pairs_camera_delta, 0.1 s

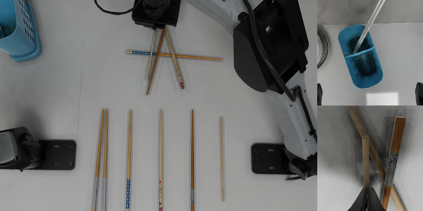R -5 -200 736, 1 19 98, 98 17 -4, 4. L -338 -207 464, 3 -28 96, 100 4 -2, 98. Camera 712, -1 -18 -98

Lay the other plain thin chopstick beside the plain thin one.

R: position x=+2 y=-1 z=-31 rotation rx=+0.5 ry=-0.2 rz=-0.3 grip=-4 | L: position x=+0 y=+0 z=+0
